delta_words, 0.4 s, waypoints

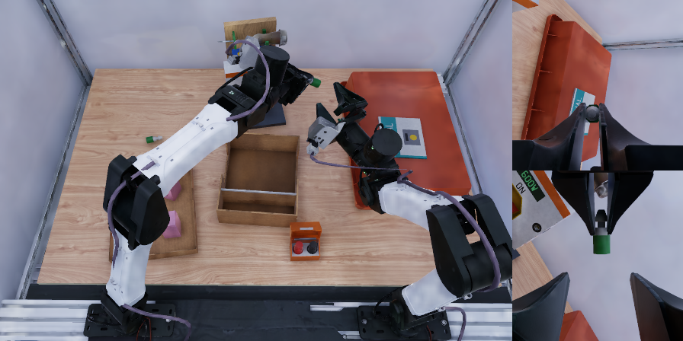R 154 684 596, -58 -18 79, 48 -86 15, 60. L 101 660 635, 41 38 83, 48 -86 16, 12. Camera 947, -1 86 51, 100 1 0

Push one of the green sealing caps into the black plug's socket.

R left 14 up 7 away 20 tipaway 0 open 1 L right 1 down 2 tipaway 0 close 12
